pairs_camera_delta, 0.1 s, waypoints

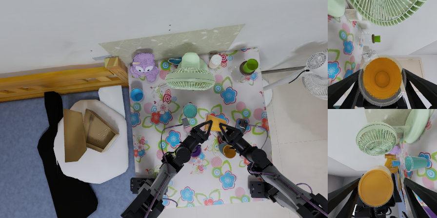R 246 75 832, -72 -68 15, 10 12 99, 86. L 193 63 827, 67 -74 3, -6 -9 -99, 80. Camera 1057, -7 -7 -99

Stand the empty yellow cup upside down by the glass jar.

R: position x=-2 y=-5 z=-11 rotation rx=+1.5 ry=-1.1 rz=+0.3 grip=-1 | L: position x=-1 y=+1 z=-1 rotation rx=+0.3 ry=+0.0 rz=+0.4 grip=-1
